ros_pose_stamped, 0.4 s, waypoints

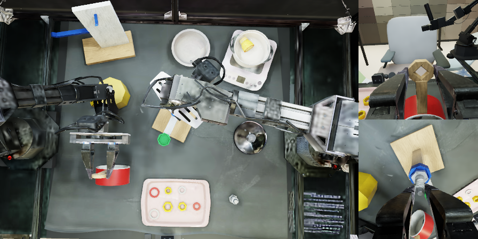R 92 -15 185, 0 0 -100, -70 -72 0, 14. L -89 182 191, -100 0 9, 0 100 1, 36. Camera 3 -17 860, 9 -1 -100, 3 -100 1
right_pose: {position: {x: 0.0923, y: -0.0153, z: 0.1851}, orientation: {x: 0.927, y: -0.376, z: 0.001, w: 0.002}}
right_gripper: {position: 0.0137}
left_pose: {position: {x: -0.0892, y: 0.1817, z: 0.1914}, orientation: {x: 0.004, y: -0.675, z: -0.003, w: 0.737}}
left_gripper: {position: 0.0358}

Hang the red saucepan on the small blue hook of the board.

right_pose: {position: {x: 0.0924, y: -0.0158, z: 0.1865}, orientation: {x: 0.926, y: -0.378, z: 0.001, w: -0.001}}
right_gripper: {position: 0.0000}
left_pose: {position: {x: -0.0902, y: 0.1817, z: 0.1892}, orientation: {x: 0.007, y: -0.675, z: -0.010, w: 0.737}}
left_gripper: {position: 0.0539}
